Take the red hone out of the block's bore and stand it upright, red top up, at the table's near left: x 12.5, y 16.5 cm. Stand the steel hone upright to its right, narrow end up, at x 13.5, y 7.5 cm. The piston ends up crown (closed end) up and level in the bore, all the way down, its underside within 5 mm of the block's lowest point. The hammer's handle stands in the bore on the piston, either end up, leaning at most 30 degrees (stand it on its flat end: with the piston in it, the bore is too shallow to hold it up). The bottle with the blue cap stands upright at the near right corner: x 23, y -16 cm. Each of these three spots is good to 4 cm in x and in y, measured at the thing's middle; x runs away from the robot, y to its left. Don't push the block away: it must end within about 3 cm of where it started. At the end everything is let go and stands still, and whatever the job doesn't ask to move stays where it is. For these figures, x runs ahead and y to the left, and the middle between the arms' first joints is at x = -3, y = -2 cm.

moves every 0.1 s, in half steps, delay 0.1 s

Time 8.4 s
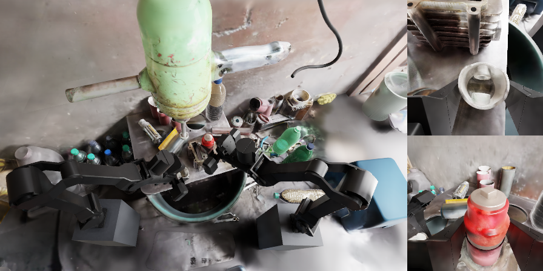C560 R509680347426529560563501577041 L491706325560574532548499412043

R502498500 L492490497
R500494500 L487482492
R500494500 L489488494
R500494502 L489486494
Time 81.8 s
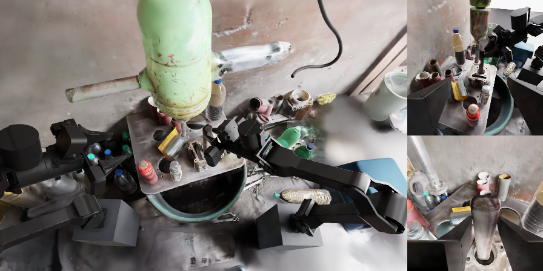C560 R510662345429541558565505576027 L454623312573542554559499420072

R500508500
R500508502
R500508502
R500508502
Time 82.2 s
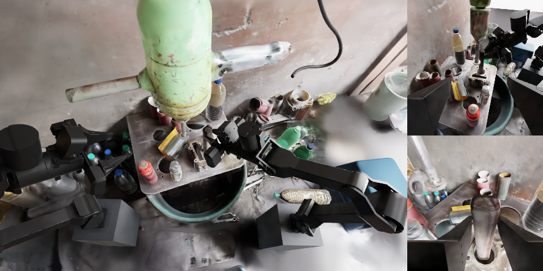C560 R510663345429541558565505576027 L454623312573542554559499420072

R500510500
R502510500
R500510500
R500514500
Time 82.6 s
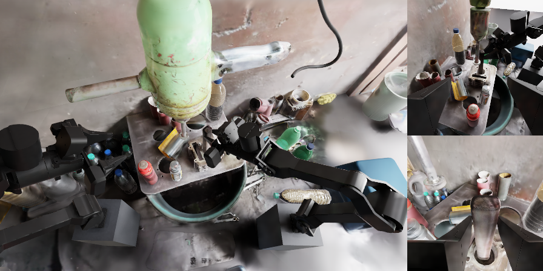C560 R510664345429540558565505576027 L454623312573542554559499420072

R500500500
R500500500500500500490
hold
R500504500
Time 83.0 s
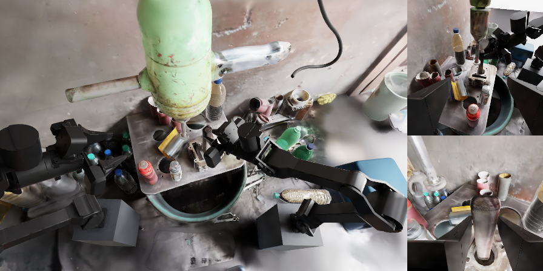C560 R510664345429539558565505576026 L454623312573542554559499420072

hold
R500504500
R500504500500500500536
R502502500500500500536
R500502500500500500533
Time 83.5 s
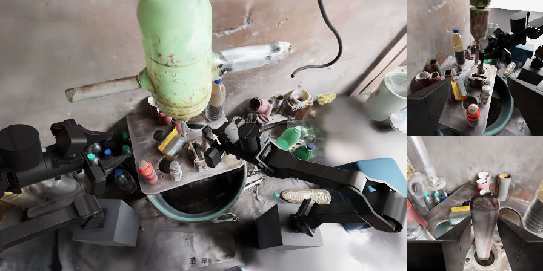C560 R510664345429539558565505576039 L454623312573542554559499420072

R498496500500500500512
hold
hold
hold
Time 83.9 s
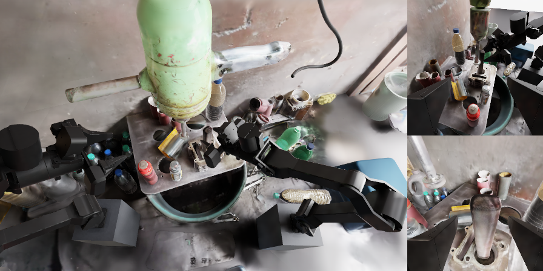C560 R510665345429540558565505576062 L454623312573542554559499420072

hold
R507494493
R516488488
R525478479
R532470474
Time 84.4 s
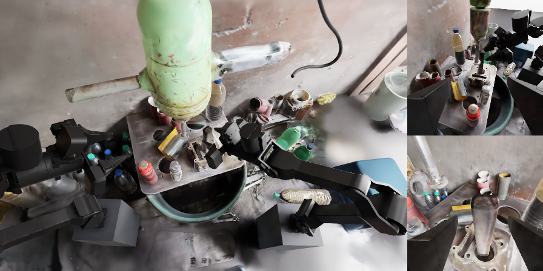C560 R512663344429540558565505576062 L454623312573542554559499420072

R541462484500504500500
R547458495500506498500
R557448512503510496505
R562440521505512495505
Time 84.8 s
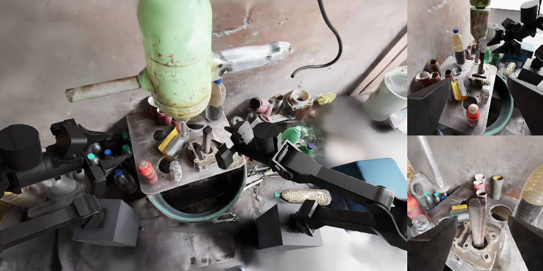C560 R521655341431540560567504574063 L454623312573542554559499420072

R550452519505512495506
R538464516503510496500
R519482509
R506492503
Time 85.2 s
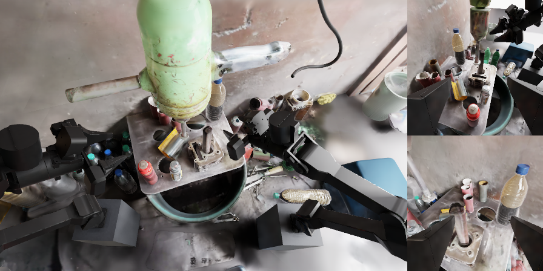C560 R529646345437541566572501569070 L454623312573542554559499420072

hold
hold
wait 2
R498496516502502502500
R486488557507508505500
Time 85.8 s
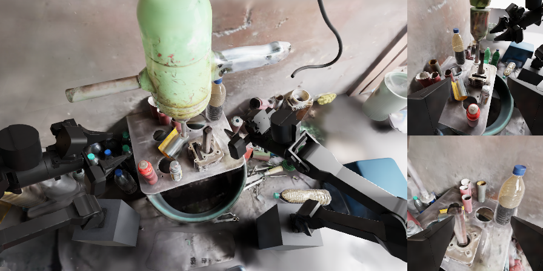C560 R530646346437541566573501569070 L454623312573542554559499420072

R480482608513516510500
R479484643516522512500
R489490650516522514500
R499502633514520512500
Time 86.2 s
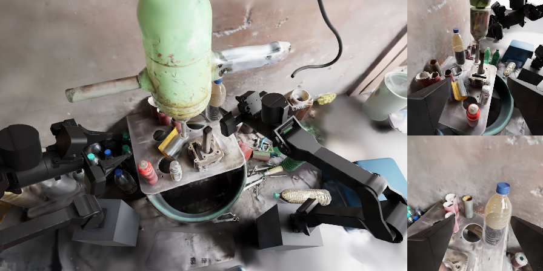C560 R526644367443531576580500560070 L454623312573542554559499420072

R503506589511514508500
R501502536506506503500
R499496506
hold
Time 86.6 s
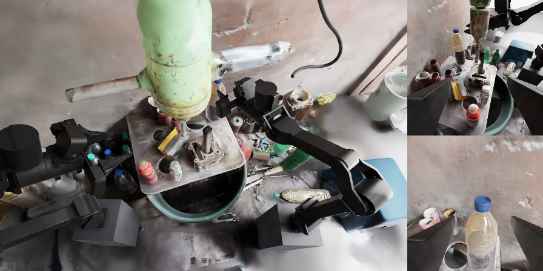C560 R526645383448524582584501554070 L454623312573542554559499420072

hold
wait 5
R492504511500500500495
R485502520500500500495
R486506526
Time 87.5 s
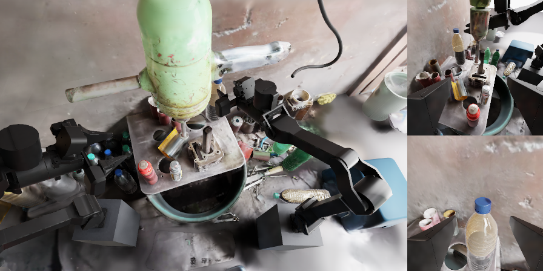C560 R526645384448523582584501554065 L454623312573542554559499420072

R490504517
R491506517500500500494
R487506520500500500495
R484508526
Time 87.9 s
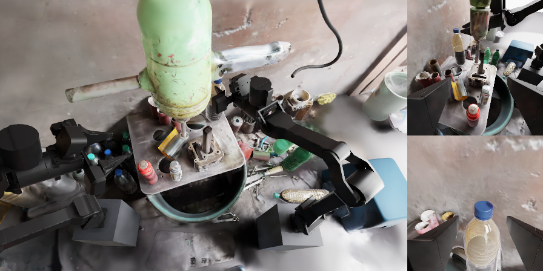C560 R523646388448524582584501554059 L454623312573542554559499420072

R484504524
R486504524
R484504524
R487506522
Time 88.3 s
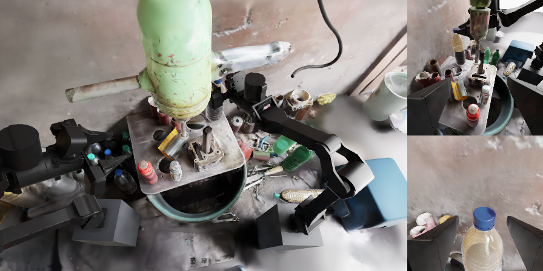C560 R520647392448524582584501553060 L454623312573542554559499420072

R490506515
R493504509
R497502506
hold
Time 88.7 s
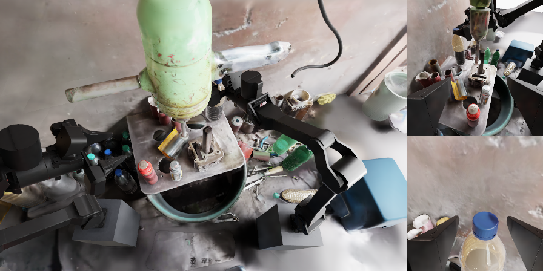C560 R519648395448524582585501553060 L454623312573542554559499420072

R500500502500500500460
R500500502500500500460
R500502500500500500460
R500502498500500500474
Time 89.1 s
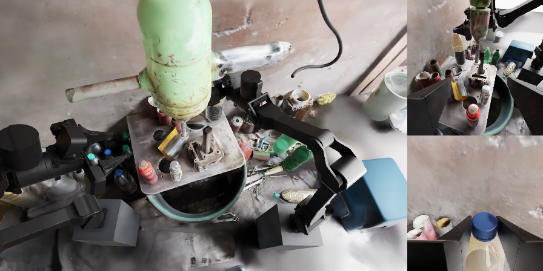C560 R518648396448524582584501554026 L454623312573542554559499420072

R502504500500500500475
R498502500500500500475
R500500500500500500475
R500492500
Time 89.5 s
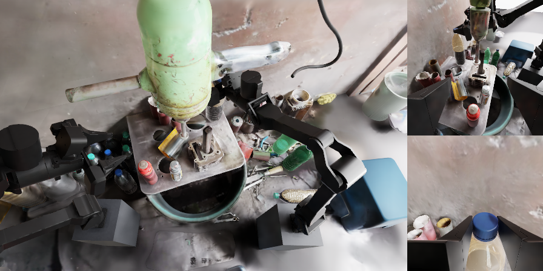C560 R518648395448523582584501554025 L454623312573542554559499420072

R502488500
R511474494
R522460489500504500490
R541448480502506500490
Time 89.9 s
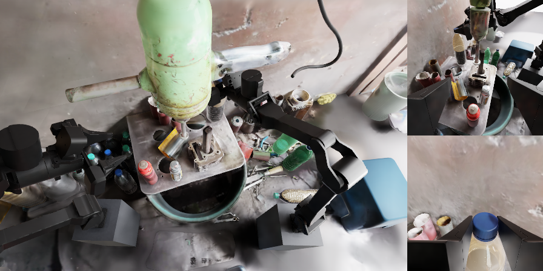C560 R519648395448525581584501554025 L454623312573542554559499420072

R553440471504506503490
R559442468502508502490
R557442468502508502490
R546452474502506500490
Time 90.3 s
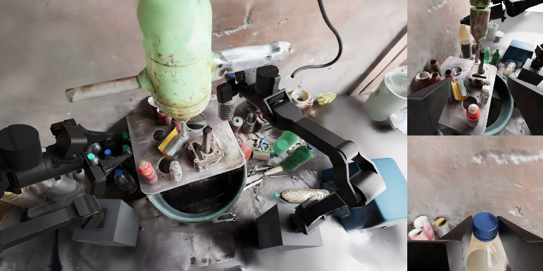C560 R530637390452526584587501549025 L454623312573542554559499420072

R535462481
R518476490
R507486497
R500488498
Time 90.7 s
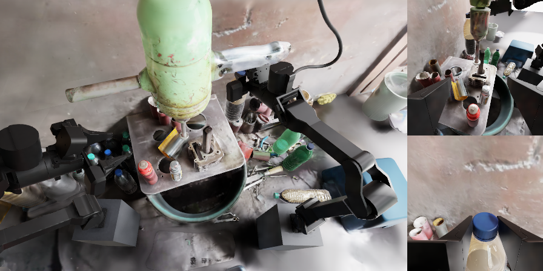C560 R536632387455526585588501547025 L454623312573542554559499420072

R500488498
R498490500
R500488498
R500492498
R500494500
hold
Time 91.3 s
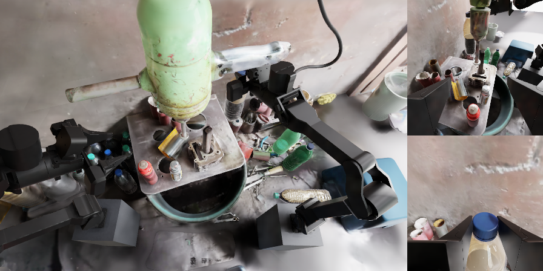C560 R536631387454525585588501547025 L454623312573542554559499420072

hold
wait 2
R500502488
R498508457500496500490
R496518419500490500490
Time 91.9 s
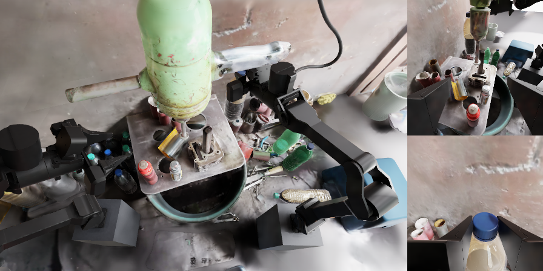C560 R536631385454525585588501548025 L454623312573542554559499420072

R498532389500486500490
R502544375500482500490
R506554376498482500490
R510560390498484498490
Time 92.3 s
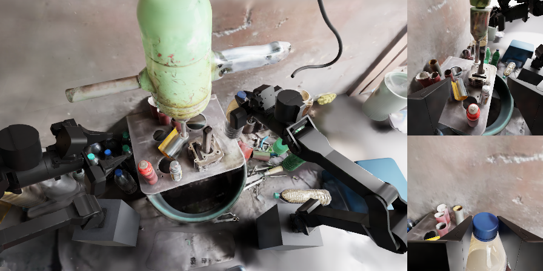C560 R535637363445524580582501557025 L454623312573542554559499420072

R510554415500488500490
R509538449500492500490
R503514480
hold
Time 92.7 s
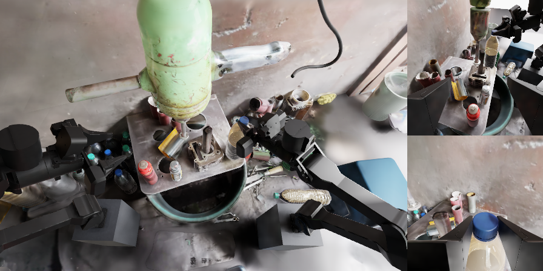C560 R537645348439525575578500563025 L454623312573542554559499420072

hold
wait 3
R500504500
R500508500
R500510500
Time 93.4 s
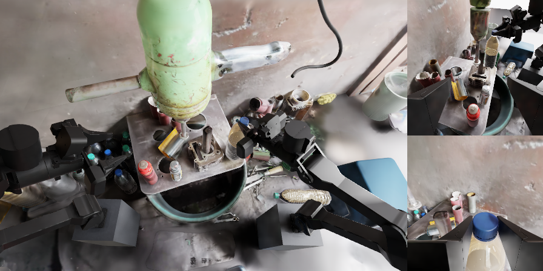C560 R537645347439525575578500563025 L454623312573542554559499420072

R500510500
R500508500
R500506500
R500504500
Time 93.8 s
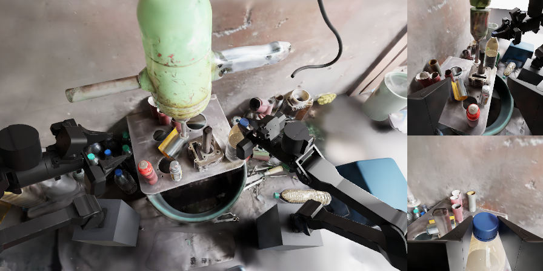C560 R537647347439525575578500563025 L454623312573542554559499420072

R500508500
R500508500
R500508500
R500512500
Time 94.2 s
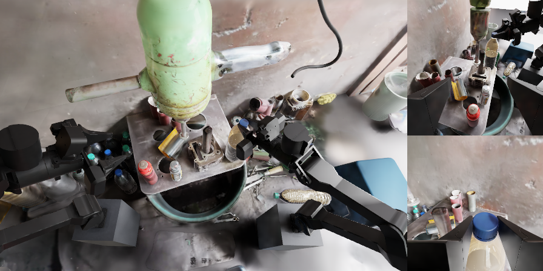C560 R537648347439524575578500563025 L454623312573542554559499420072

R500512500
R500514500
R500516500
R502518500
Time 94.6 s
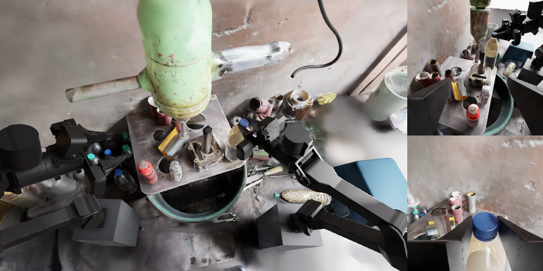C560 R537648347439522576578500563025 L454623312573542554559499420072

R500500500500500500490
hold
hold
R500506500
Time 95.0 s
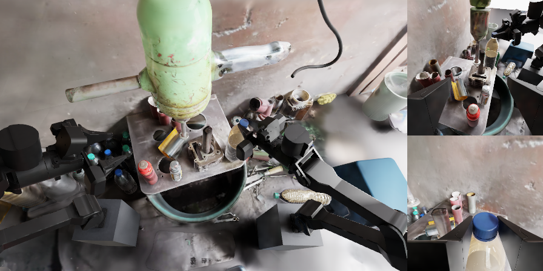C560 R537648347439522576578500563025 L454623312573542554559499420072

R500506500
R500506500500500500539
R500502500500500500540
R500504500500500500536
R500502500500500500514
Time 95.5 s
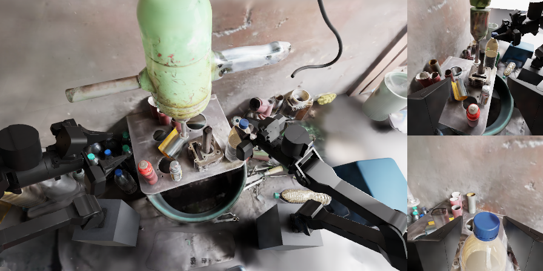C560 R537648347439522576578500563058 L454623312573542554559499420072

hold
hold
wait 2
R507490491
R512482484
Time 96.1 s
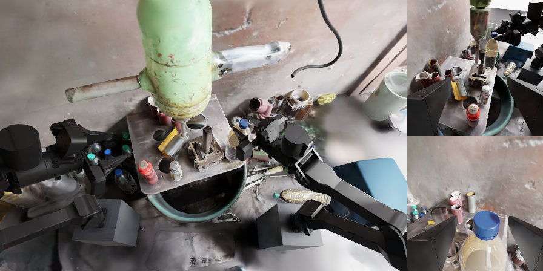C560 R537648347439522576578500563064 L454623312573542554559499420072

R524466471
R532462462
R536456459
R534456458
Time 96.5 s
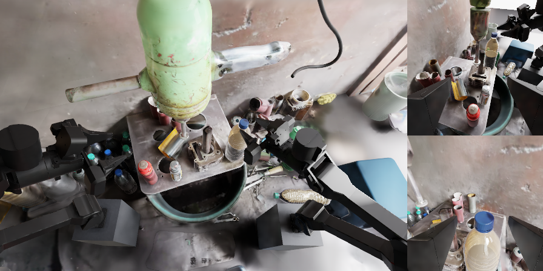C560 R541643342438522576578500563064 L454623312573542554559499420072

R527464468
R522472475
R512486488
R505492495
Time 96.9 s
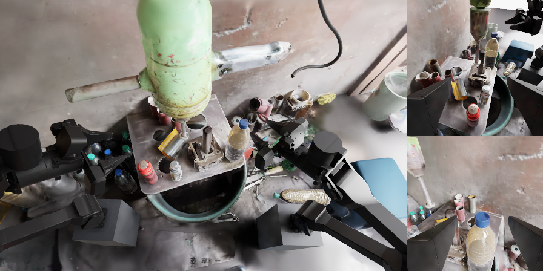C560 R547636335438522576578500563064 L454623312573542554559499420072

hold
hold
hold
hold
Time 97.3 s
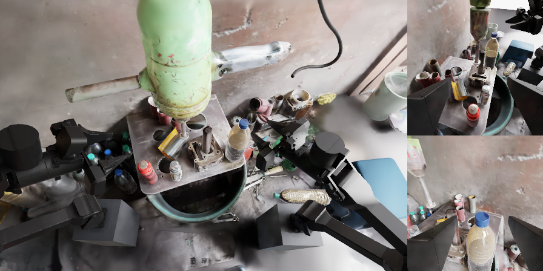C560 R547635335438522576578500563064 L454623312573542554559499420072

hold
hold
hold
hold
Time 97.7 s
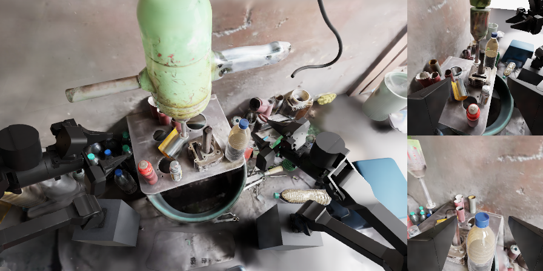C560 R547635335438521576578500563064 L454623312573542554559499420072

hold
hold
hold
hold
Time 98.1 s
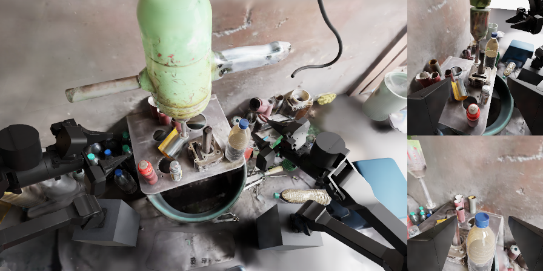C560 R547635335438521576578500563064 L454623312573542554559499420072

done
